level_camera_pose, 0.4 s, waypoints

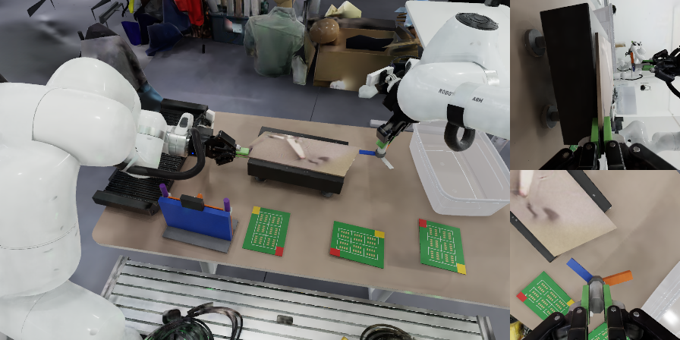R 335 581 599, -12 98 17, 82 0 58, 19. L -32 699 671, 99 12 -12, 12 -99 -1, 8. Camera 798, 0 76 65, 100 0 0
R584645400488598517582500558019 L492675418599512488512401499008

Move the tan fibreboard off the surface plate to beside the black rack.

R584645400488598517582500558000 L492667418599512489512401499000
